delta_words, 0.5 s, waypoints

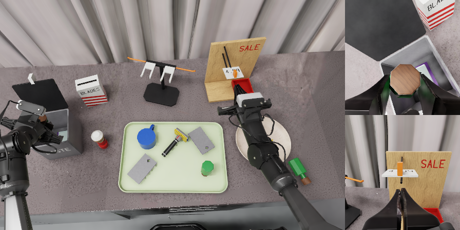R 191 631 415, -16 8 98, 99 0 17, 0. L -420 665 311, -23 76 61, 88 42 -20, 36. Camera 848, -2 89 46, 100 2 0

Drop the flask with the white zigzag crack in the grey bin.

R right 0 L left 1 down 18 away 5 tipnear 1 tipright 1 close 11
